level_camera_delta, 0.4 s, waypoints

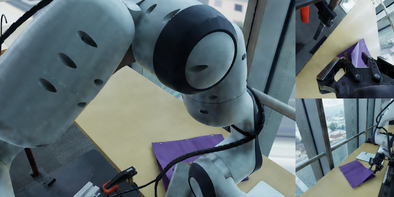R 84 743 584, -38 56 74, 34 -66 67, 48. Camera 797, 0 59 81, 100 0 0

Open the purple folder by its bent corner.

R499509508497500498460
